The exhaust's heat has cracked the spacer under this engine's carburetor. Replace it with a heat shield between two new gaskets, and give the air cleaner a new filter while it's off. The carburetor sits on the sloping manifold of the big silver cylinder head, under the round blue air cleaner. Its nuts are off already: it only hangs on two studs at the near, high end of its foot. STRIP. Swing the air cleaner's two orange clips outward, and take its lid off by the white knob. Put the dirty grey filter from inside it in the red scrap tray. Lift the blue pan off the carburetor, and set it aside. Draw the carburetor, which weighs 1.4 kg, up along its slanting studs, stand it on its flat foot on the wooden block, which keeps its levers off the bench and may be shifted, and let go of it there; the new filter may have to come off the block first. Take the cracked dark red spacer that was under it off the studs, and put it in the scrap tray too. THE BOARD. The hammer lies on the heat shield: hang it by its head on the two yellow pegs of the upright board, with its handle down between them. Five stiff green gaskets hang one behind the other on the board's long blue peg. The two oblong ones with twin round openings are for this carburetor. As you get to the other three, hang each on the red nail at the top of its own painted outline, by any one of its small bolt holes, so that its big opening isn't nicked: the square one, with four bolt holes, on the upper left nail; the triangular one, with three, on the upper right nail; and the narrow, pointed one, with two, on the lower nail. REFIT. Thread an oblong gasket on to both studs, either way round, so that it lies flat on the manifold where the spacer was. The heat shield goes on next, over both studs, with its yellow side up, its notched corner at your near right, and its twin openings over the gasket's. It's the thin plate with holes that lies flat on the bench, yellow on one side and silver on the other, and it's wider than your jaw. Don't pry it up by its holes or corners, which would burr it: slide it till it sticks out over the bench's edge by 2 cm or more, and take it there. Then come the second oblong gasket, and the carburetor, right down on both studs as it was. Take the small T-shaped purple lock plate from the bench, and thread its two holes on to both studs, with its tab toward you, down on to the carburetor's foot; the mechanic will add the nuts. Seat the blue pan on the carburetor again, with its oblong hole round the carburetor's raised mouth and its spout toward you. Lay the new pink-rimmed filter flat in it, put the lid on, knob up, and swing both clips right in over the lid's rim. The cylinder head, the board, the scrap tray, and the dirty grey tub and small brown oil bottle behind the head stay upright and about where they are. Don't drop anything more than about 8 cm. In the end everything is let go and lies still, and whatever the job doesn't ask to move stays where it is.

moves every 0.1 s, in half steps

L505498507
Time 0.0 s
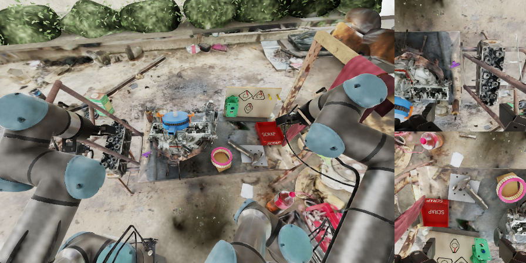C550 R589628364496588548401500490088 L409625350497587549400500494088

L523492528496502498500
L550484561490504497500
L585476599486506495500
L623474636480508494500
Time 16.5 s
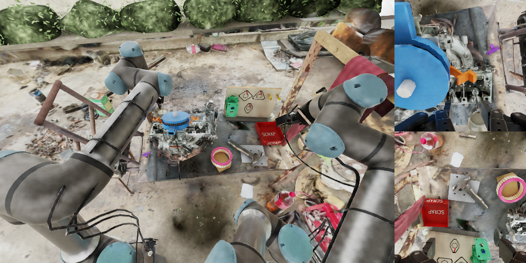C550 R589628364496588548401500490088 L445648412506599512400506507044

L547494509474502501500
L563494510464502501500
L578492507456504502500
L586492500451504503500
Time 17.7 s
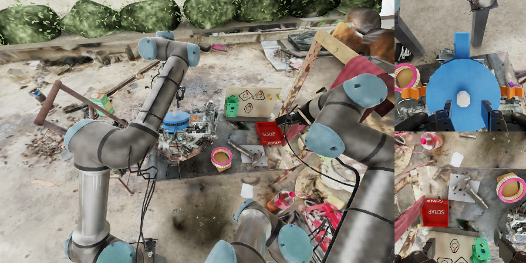C550 R589628364496588548401500490088 L469646409503593463400506507044

L509500495
hold
hold
hold
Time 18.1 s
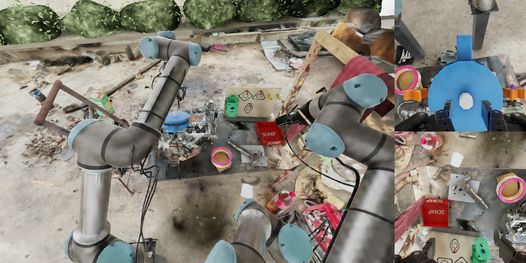C550 R589628364496588548401500490088 L470646409503592461400506507044

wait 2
L498508496
L499518492502498502500
L499528488
L499530486
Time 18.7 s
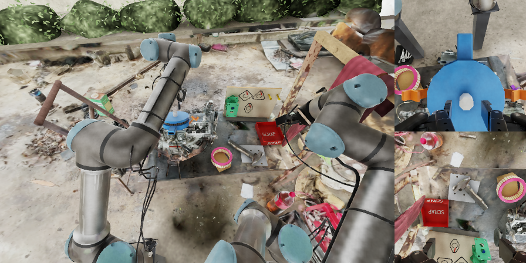C550 R589628364496588548401500490088 L470648408503592461400505506044

L499530486
L499532486
L501530486
L501526488
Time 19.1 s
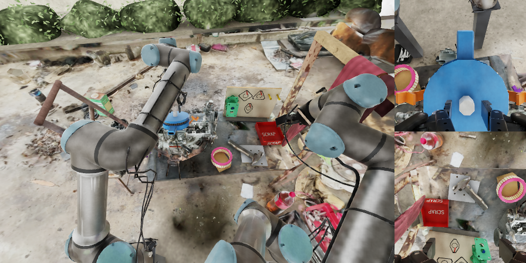C550 R589628364496588548401500490088 L470652407502592461400505506044

L501520488
L501516490
L499510492
L499506494
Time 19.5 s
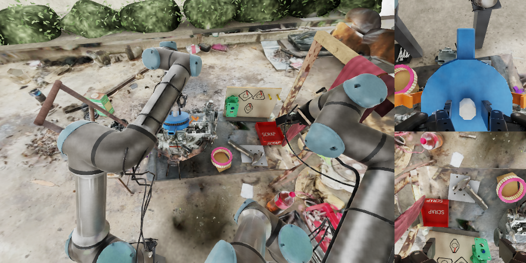C550 R589628364496588548401500490088 L470654406502592462400505506044

L498504496
L500500498
L500500498500498500460
L500498500500498500460
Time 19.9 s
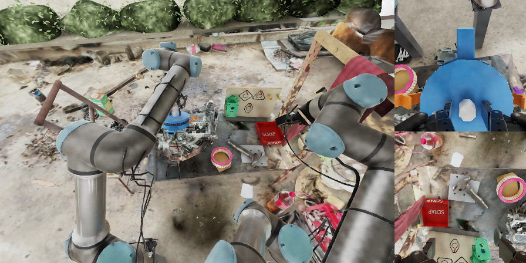C550 R589628364496588548401500490088 L470655405502592462400505506044

L500498500500498500460
hold
L500498500500500500468
L498498500500500500478
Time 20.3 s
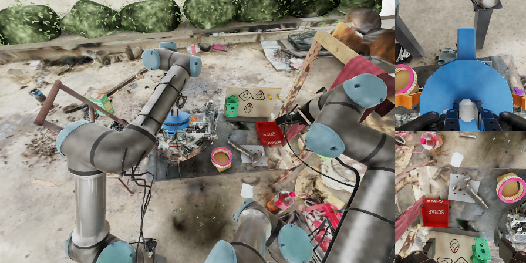C550 R589628364496588548401500490088 L470655405502592461400505505023

L498498500500500500478
L498498500500500500478
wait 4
L500494504
L499486508
L501476510
L501472514
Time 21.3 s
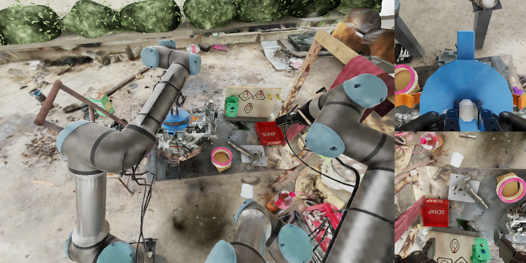C550 R589628364496588548401500490088 L470652406503592462400505505023

L501470514
L500470516
L499478512
L499488508
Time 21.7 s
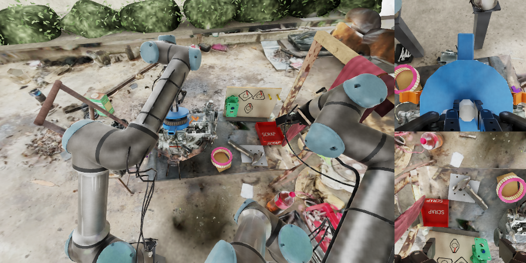C550 R589628364496588548401500490088 L470649407503592462400505505023

L499494506
hold
hold
L502504502
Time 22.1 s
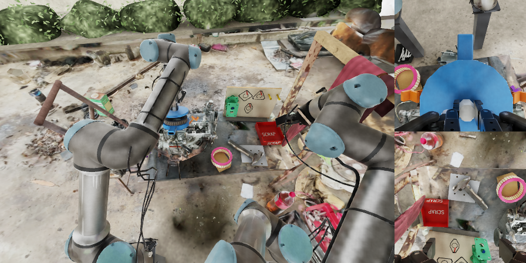C550 R589628364496588548401500490088 L470648408503592462400505505023

L500504500
L500504500
hold
L498500498
L489494489502504498490
L476484478506506497490
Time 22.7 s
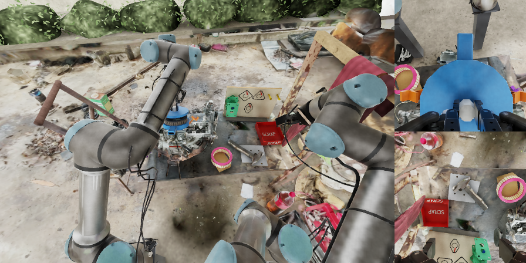C550 R589628364496588548401500490088 L469648408502592461400505505023

L459472462511510495490
L441462444515516493490
L425458426517520492490
L409458407519524490490
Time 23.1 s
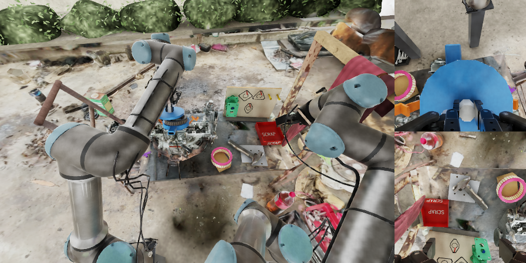C550 R589628364496588548401500490088 L463645402502594466401507511023

L397464386521526490490
L386472366525528490490
L378486350527530491490
L373502335529532491490
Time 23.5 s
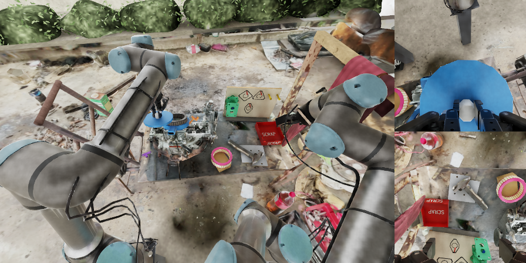C550 R589628364496588548401500490088 L450641387503597475403509524023

L372520325529534493490
L375540319529534493490
L379558318529534495490
L387574322526532497490
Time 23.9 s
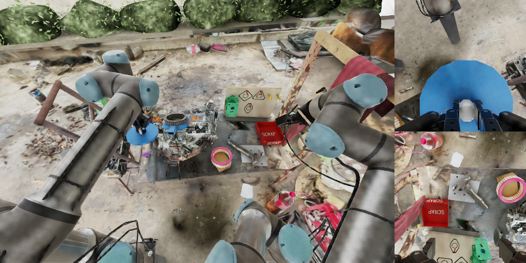C550 R589628364496588548401500490088 L435645366503599486408509538023

L394584329526530499490
L407592342524528500490
L417592359522526500490
L431586379518522502490
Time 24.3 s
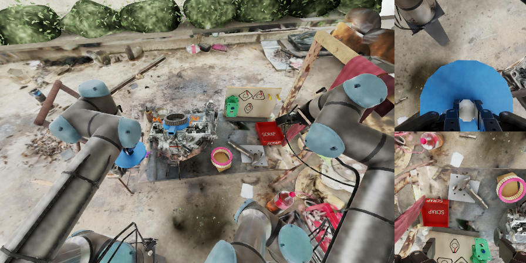C550 R589628364496588548401500490088 L423655347502600495413505549023

L447574404514518501490
L463556430510512501490
L476538456508508501490
L486522475504504500490
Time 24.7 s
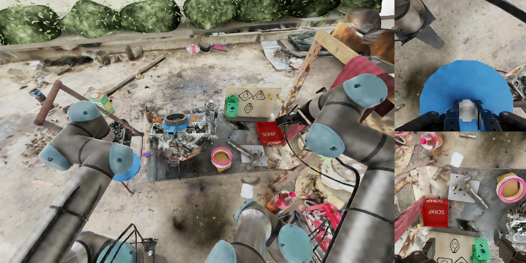C550 R589628364496588548401500490088 L418662338502600499416502554023

L493510487
L497504494
hold
hold
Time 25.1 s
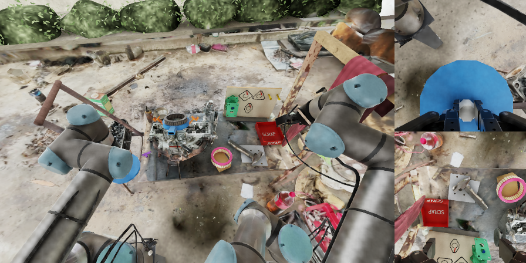C550 R589628364496588548401500490088 L418664336502600500417501555023

L501506506
L509526527502502500490
L520558558500504500490
L536596588500508500490
L547634613500510502490
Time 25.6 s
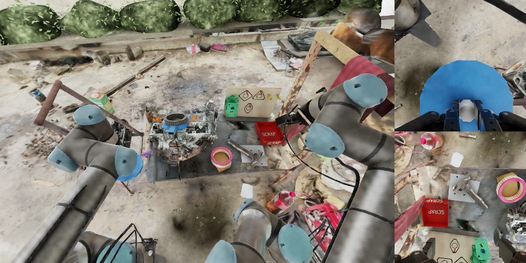C550 R589628364496588548401500490088 L419670342502600501417501556023

L558668624500512502490
L562694625500512502490
L563710615500514502490
L559712596500512502490
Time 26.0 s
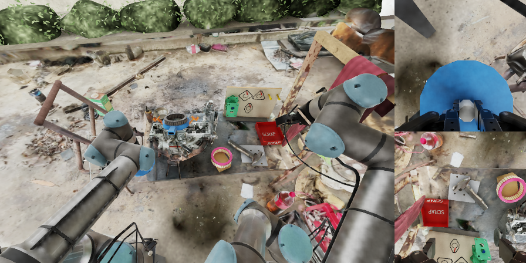C550 R589628364496588548401500490088 L426691357501600501420500560023

L553700575500512502490
L543672554500510502490
L533632535500508502490
L520586520
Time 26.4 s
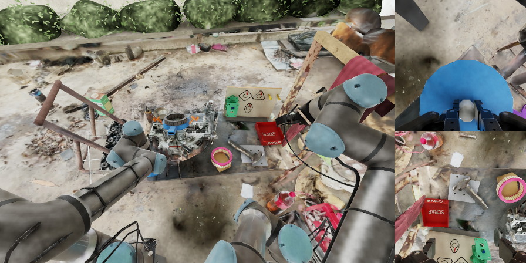C550 R589628364496588548401500490088 L432712365500600501423500564023

L513552509
L508526505
L506514503
L504506500
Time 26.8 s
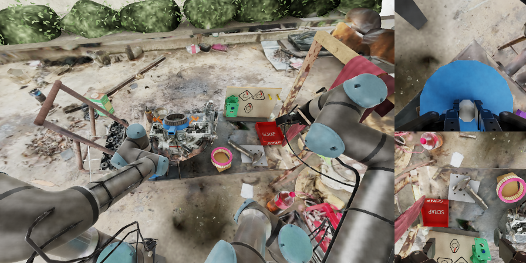C550 R589628364496588548401500490088 L433717365500600501423499564023

L502504500
hold
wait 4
L500510500
L502520500
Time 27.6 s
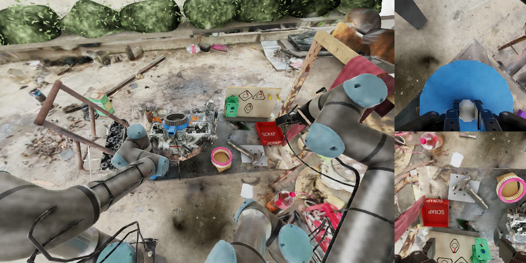C550 R589628364496588548401500490088 L433718365500600501424499564023

L502532500
L502538500
L502538500
L500536500
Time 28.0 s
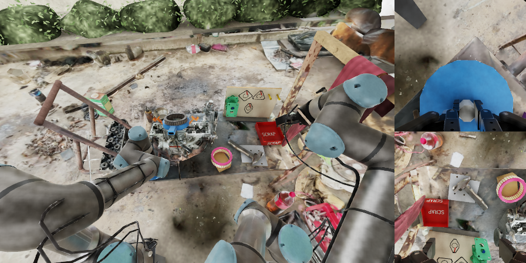C550 R589628364496588548401500490088 L433722366500600501424499565023

L500534500
L500526500
L500520500
L500514500
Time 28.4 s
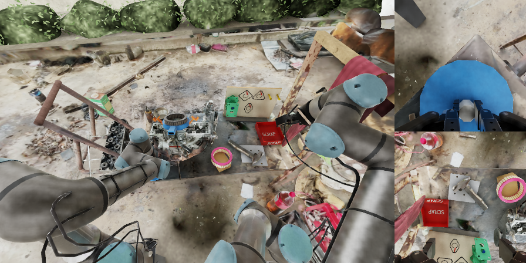C550 R589628364496588548401500490088 L433725366500600501424499565023

L500508500
L500504500500500498514
L500502500500500498512
L500500500500500498512
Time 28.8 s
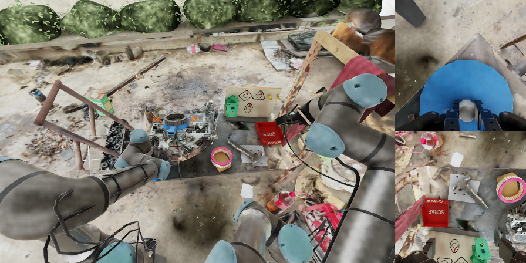C550 R589628364496588548401500490088 L433726366500600501424500565023

L498500500498500500512
L498500500498500500510
hold
hold
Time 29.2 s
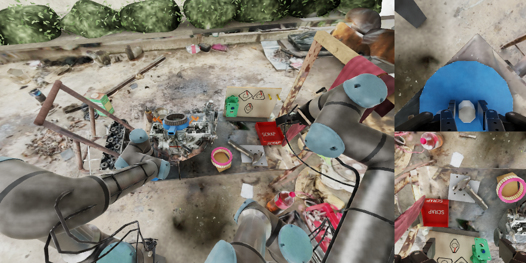C550 R589628364496588548401500490088 L433726365500600500424500565035

hold
hold
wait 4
L500490500
L500480500
